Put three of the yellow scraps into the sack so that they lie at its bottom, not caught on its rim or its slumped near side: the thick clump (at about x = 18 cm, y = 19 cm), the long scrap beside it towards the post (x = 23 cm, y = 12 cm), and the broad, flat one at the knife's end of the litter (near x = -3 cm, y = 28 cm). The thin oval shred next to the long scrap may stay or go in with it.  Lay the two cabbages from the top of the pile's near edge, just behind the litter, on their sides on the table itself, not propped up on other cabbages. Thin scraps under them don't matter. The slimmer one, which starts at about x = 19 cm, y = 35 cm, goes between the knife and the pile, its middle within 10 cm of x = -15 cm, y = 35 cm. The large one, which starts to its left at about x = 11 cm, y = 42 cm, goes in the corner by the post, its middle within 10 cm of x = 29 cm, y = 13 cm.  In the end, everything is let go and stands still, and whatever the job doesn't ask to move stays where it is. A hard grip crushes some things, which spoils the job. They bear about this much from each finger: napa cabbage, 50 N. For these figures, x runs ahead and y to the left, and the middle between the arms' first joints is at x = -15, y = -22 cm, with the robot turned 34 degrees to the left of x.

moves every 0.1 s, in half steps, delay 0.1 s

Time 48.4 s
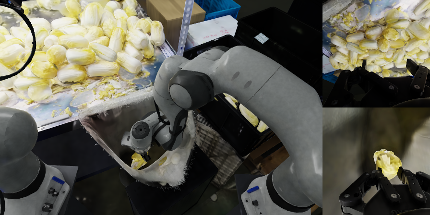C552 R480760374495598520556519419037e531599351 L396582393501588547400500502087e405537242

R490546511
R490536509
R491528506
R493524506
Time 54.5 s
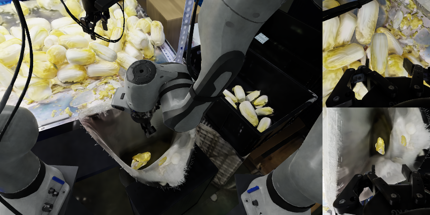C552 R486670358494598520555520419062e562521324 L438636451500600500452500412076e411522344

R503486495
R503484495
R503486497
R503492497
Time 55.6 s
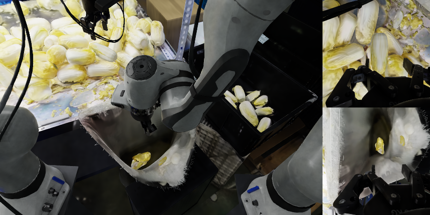C552 R487667357495598520555520419062e564519321 L438636451500600500453500412076e412522345

L503566512
L501572512
L500550508
L502540506
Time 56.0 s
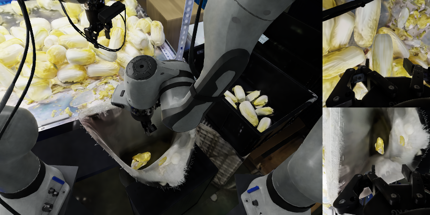C552 R487667357495598520555520419062e564519321 L438648452500600500451500413076e411526351

L501534502
L499538502
L499528502
L499518504
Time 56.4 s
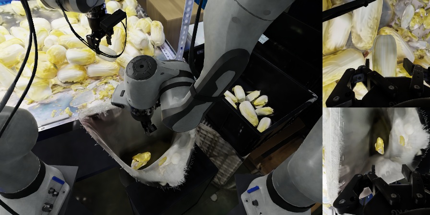C552 R487667357495598520555520419062e564519321 L438656452500600500451500413076e412528354

L501516502
L501520502
L501520502
L501514502
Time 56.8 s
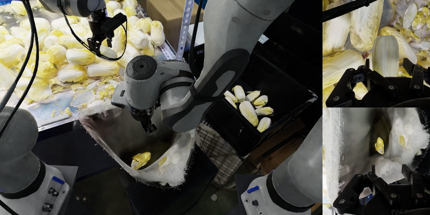C552 R487667357495598520555520419062e564519321 L438659452500600500451500413076e412530356

L501512502
L499514502
L499512502
L499508502500502500460
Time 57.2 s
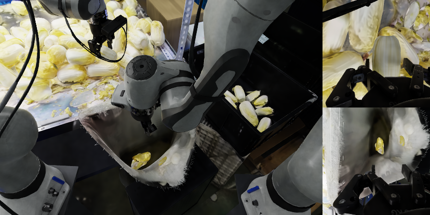C552 R487667357495598520555520419062e564519321 L438662452500600500451500413076e412531357

L501502502500502500460
L501502502500500500460
L501502502500500500460
L500502500498500501460
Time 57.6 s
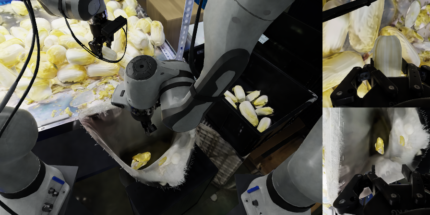C552 R487667357495598520555520419062e564519321 L438662453500600500451500413058e412531357

L500502500498500501460
L500502500500500500460
hold
hold
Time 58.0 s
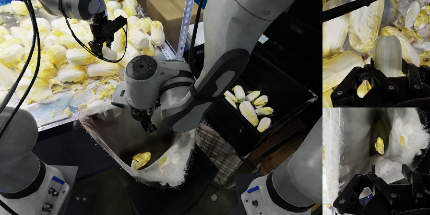C552 R487667357495598520555520419062e564519321 L438662453500600500451500413057e412531357

hold
hold
L500474500
L500446500
L495404491
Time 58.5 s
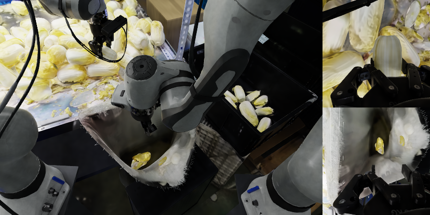C552 R487667357495598520555520419062e564519321 L438660453500600500451500413057e412530356

L492382479
L480418458501488496490
L474460443502474493490
L476492450505478495490
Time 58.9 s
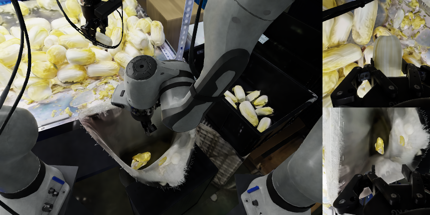C552 R487667357495598520555520419062e564519321 L434642446501600501459501409057e412521342

L477492454505480497490
L477490446505476497490
L466494435505476495490
L479494460505486497490
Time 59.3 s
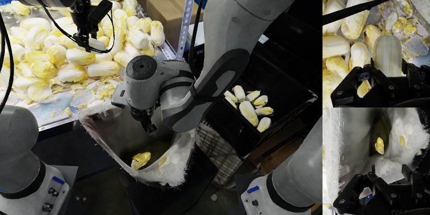C552 R487667357495598520555520419062e564519321 L430641436503600504473504404057e411516333

L482494463503486497490
L480496456505480497490
L468496434505476495490
L480492456505484497490
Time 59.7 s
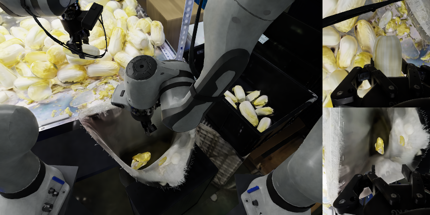C552 R487667357495598520555520419062e564519321 L424642427505600507486507401057e411513324

L482496465503484497490
L477502459505478497490
L463504438507476494490
L462504436507478496490
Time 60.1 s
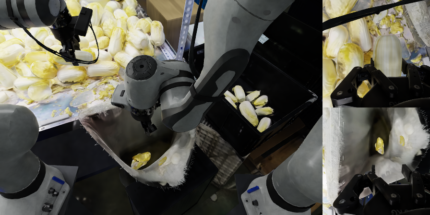C552 R487667357495598520555520419062e564519321 L419642417506599510501510400057e412511314

L467510445505480497490
L463516448505480497490
L477508467503488497490
L475510469503490497490
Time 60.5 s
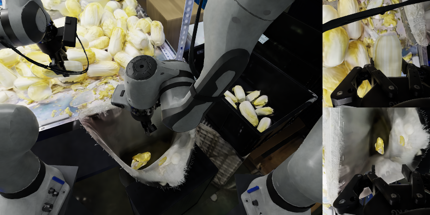C552 R487667357495598520555520419062e564519321 L411645405506599514516513402057e412510304

L470518467503486497490
L457530449503484497490
L472518464504492499490
L476518473503490497490
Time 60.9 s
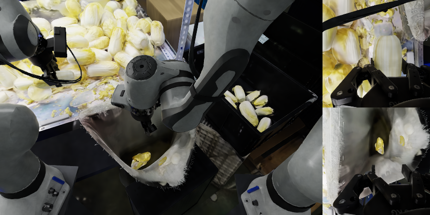C552 R487667357495598520555520419062e564519321 L405651396506599516525513404057e411510301

L471528470503486497490
L459542455505484497490
L474526474506490498490
L486532487504494499490
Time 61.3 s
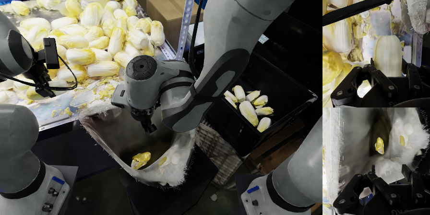C552 R487667357495598520555520419062e564519321 L398657389506598518535515407057e409510303

L488544493
L482558486502496499490
L488530495
L502520508
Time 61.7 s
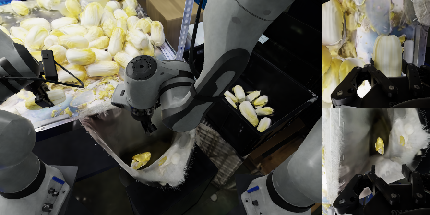C552 R487667357495598520555520419062e564519321 L395666385506598519537515409057e407511315

L500524508
L500534506
L506526513
L501514510
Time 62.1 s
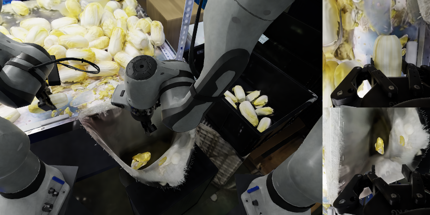C552 R487667357495598520555520419062e564519321 L395672386506598519537515409057e411514325

L501508504
L503510503
L504512507
L502514508
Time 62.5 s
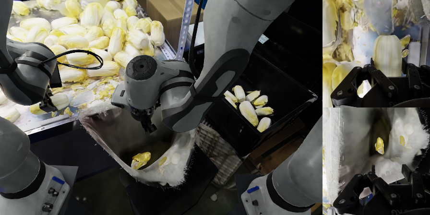C552 R487667357495598520555520419062e564519321 L395674386506598519537516409057e413515330

L502512506
L502504506499500498519
L503498503499500498519
L503498503501500498519
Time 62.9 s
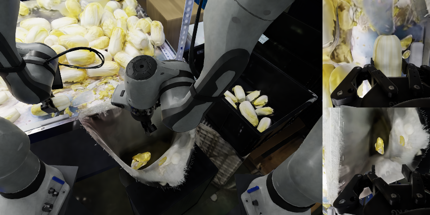C552 R487667357495598520555520419062e564519321 L395676386506598519537515409060e415517334

L502498501502498499512
L503498503
L501498504
hold
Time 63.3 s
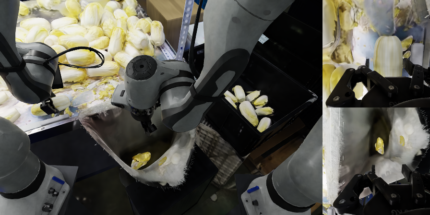C552 R487667357495598520555520419062e564519321 L395676387506598519538516409076e414516333

hold
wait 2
L498472494
L497446488
L498406484
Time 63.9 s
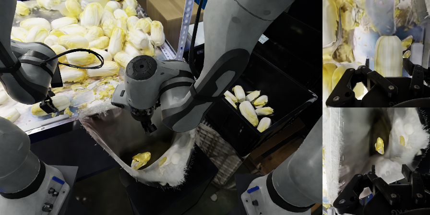C552 R487667357495598520555520419062e564519321 L395673387506598520538516409076e413515329

L495390481e509474286
L502380516495514503511e550490317
L502368539493528512511e572496342
L499380560487540520509e567502410
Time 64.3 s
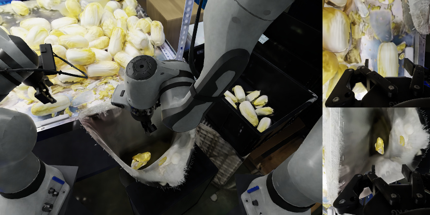C552 R487667357495598520555520419062e564519321 L399656391513597521531516406087e409511307

L503404580483542523500e544502486
L515446587487530512500
L523486572492524502500
L516488562493522504500
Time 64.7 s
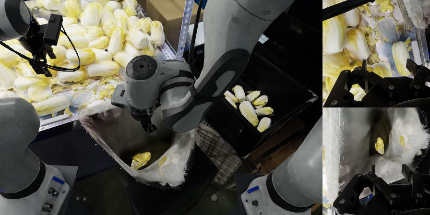C552 R487667357495598520555520419062e564519321 L401642405505599511507511401087e415511302

L512480544496514501500
L514488546496512501500
L512498555497516503500
L522492575495520503500
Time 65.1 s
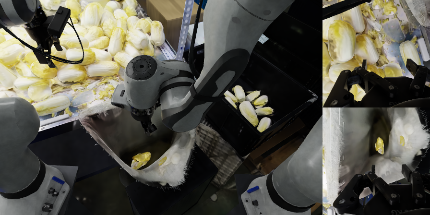C552 R487667357495598520555520419062e564519321 L403639415504600508494508401087e412511310

L514494552494512502500
L510498547496512501500
L517500556497516503500
L523500570495518503500
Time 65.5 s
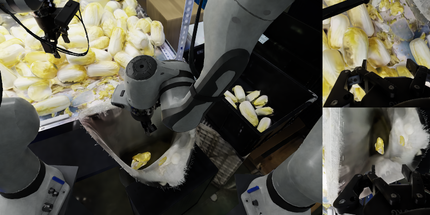C552 R487667357495598520555520419062e564519321 L407638426503600505482506402087e409512321

L514502554494512502500
L510500539496508501500
L511498532499510502500
L514500536497510503500
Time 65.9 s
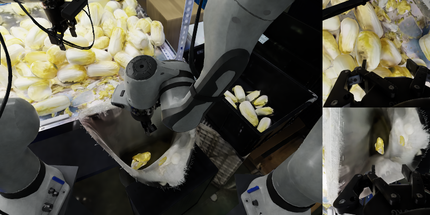C552 R487667357495598520555520419062e564519321 L410637437502600502474503404087e407515330

L510502530496508501500
L505502526
L505500519498504501500
L506502515498506501500
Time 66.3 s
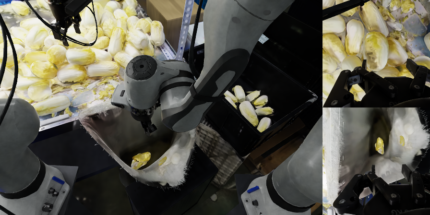C552 R487667357495598520555520419062e564519321 L411637443501600501469501405087e405517336

L506502515
L504502515498504501500
L504502515
L506502513
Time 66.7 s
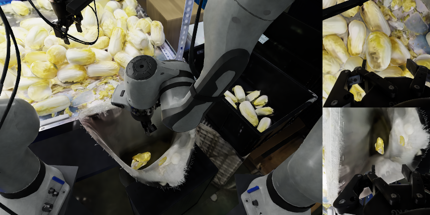C552 R487667357495598520555520419062e564519321 L412637445500600500466500406087e405518338

L503504505
hold
hold
hold
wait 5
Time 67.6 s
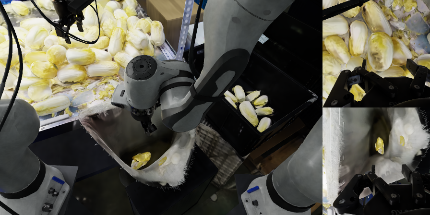C552 R487667357495598520555520419062e564519321 L413637446500600500466500406087e405519340

hold
L499522502
L499544504500496500500
L500568506502494499500
L500572506502494499500
L499552504
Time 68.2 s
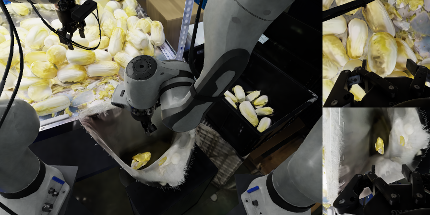C552 R487667357495598520555520419062e564519321 L412647447500600500469500405087e404522344

L499542502
L501536502
L500540500
L500528500
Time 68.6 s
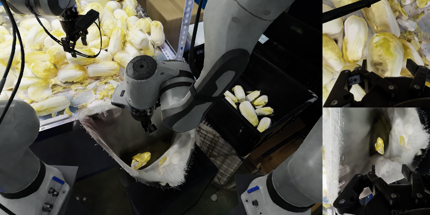C552 R487667357495598520555520419062e564519321 L412657447500600500469500405087e402525349

L498518501
L500514500
L502520499
L500520500
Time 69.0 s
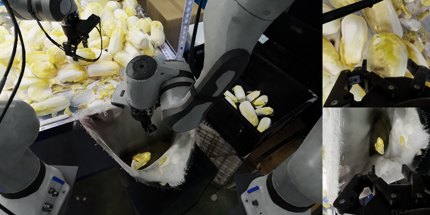C552 R487667357495598520555520419062e564519321 L412661447500600500469500405087e402527352

L498512501
L500510500
L502514499
L500512500
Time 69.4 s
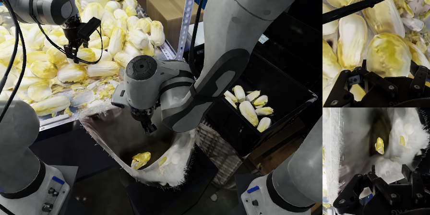C552 R487667357495598520555520419062e564519321 L412664447500600500469500405087e402528353

L498506501500498500460
L498500501500498500460
L502500499500500500460
L502500499500500500460
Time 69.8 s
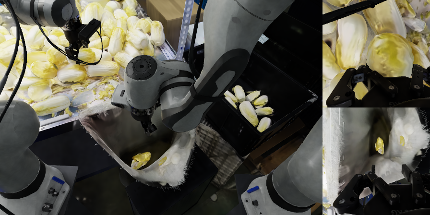C552 R487667357495598520555520419062e564519321 L412666447500600500470500405073e402529354

L500500500500500500460
L500500500500500500460
L500472500500500500460
L500444500
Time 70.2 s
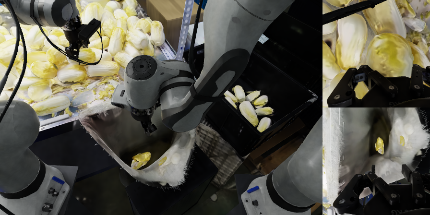C552 R487667357495598520555520419062e564519321 L412666447500600500470500405071e402528353

L506400498
L512380497
L541408491504514499490
L568442490506526500490
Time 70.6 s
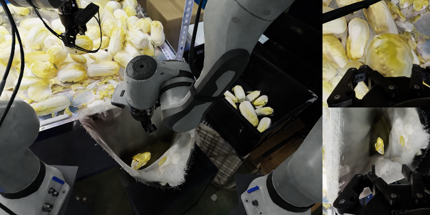C552 R487667357495598520555520419062e564519321 L414647447499600500468500405071e404522345

L581484487508526500490
L570492490508524500490
L560496490509524502490
L538496494506514500490
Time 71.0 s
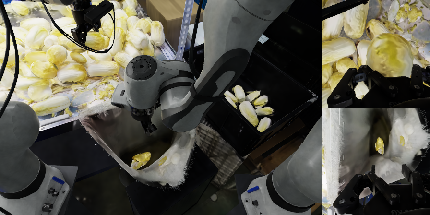C552 R487667357495598520555520419062e564519321 L430643445500600505451505413071e408519340

L544494494506514500490
L550494495506520500490
L574494491509524502490
L550494493506514500490
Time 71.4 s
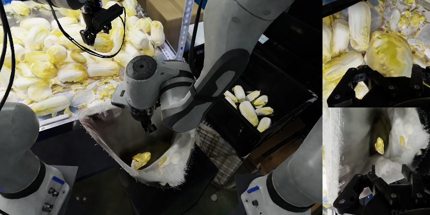C552 R487667357495598520555520419062e564519321 L441643444500600510439508421071e411519339

L538496494506514500490
L547496496506520500490
L574498491508524500490
L550496495506514500490
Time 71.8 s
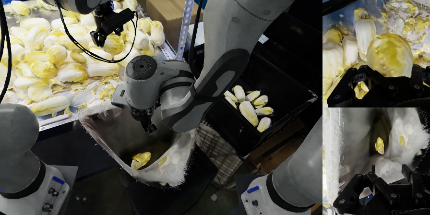C552 R487667357495598520555520419062e564519321 L453643442502599514429511431071e413519339

L537500500506514500490
L548502500507518502490
L577504494506522500490
L551500497504514501490
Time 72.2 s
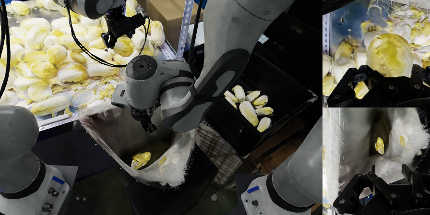C552 R487667357495598520555520419062e564519321 L465643440503598517420513441071e415519340

L538500502506510500490
L548504502506512500490
L577508494506516500490
L553504498504510501490
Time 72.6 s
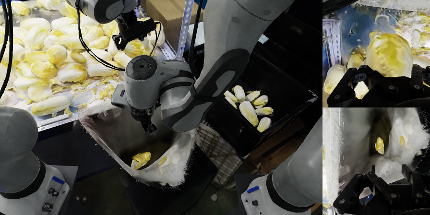C552 R487667357495598520555520419062e564519321 L476645439505598520415514450071e418521342

L541506506504510501490
L549512506504514501490
L574518499506516498490
L552508501506510498490
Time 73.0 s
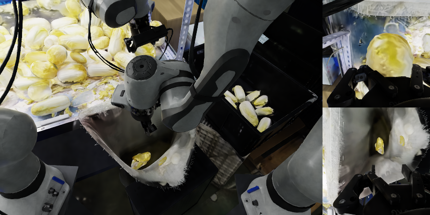C552 R487667357495598520555520419062e564519321 L488648438506597522410515459071e421524346

L531520506504508501490
L529540509504508501490
L545552505504508499490e533532531
L529556507e532532529
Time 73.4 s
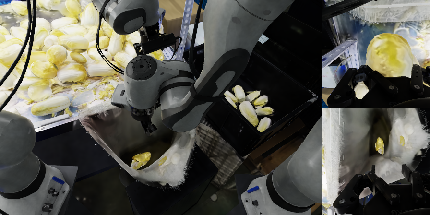C552 R487667357495598520555520419062e564519321 L497655438508597524407516466071e425528351

L506548513
L499550513
L504530507
L506518507
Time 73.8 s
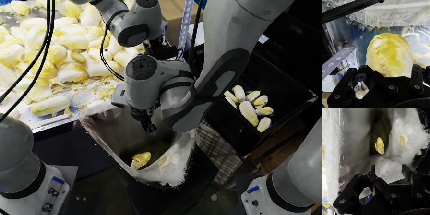C552 R487667357495598520555520419062e564519321 L499668439508597524407516467071e430535357

L502514508
L500526506
L503524505
L502512508
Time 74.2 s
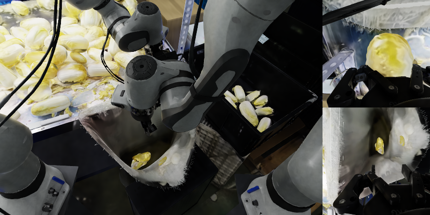C552 R487667357495598520555520419062e564519321 L499673439508597524407516467071e431538360

L502502506
L502504506
L502508506
L502510506
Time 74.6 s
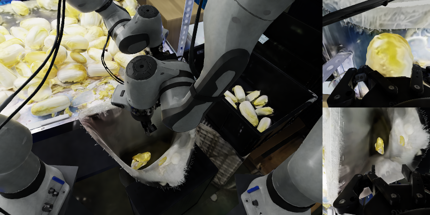C552 R487667357495598520555520419062e564519321 L499675439508597524407516467071e432539361

L503510505
L503502503502500499516
L503498503500500500516
L503498503500500500516
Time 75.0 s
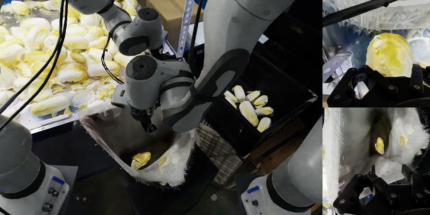C552 R487667357495598520555520419062e564519321 L499677440508597525407516467074e433540361

L501498502500500500510
hold
hold
hold
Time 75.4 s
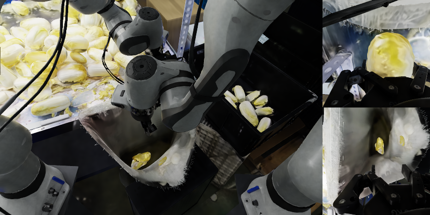C552 R487667357495598520555520419062e564519321 L499676440507597525407516467087e433539361

L499478496
L497460490
L490428480
L489414474
L489412474
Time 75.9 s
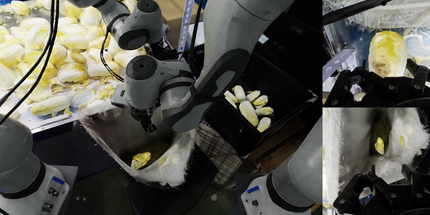C552 R487667357495598520555520419062e564519321 L499664437508596525407516467087e430533355

L489418474
L492438477
L493446481
L495466489
